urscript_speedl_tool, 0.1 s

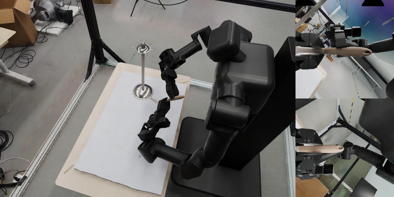R 149 958 719, 15 17 -97, -77 -59 -22, 22. L 111 1006 729, 38 -1 92, 66 70 -27, 15. Camera 1202, 0 80 59, 100 0 0

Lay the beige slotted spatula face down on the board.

speedl(in_tool([0.000, 0.000, 0.000, 0.00, 0.00, 0.00]), a=5) # right
rq_move(126) # right
speedl(in_tool([0.000, 0.000, 0.000, 0.00, 0.00, 0.00]), a=5) # left
rq_move(255) # left
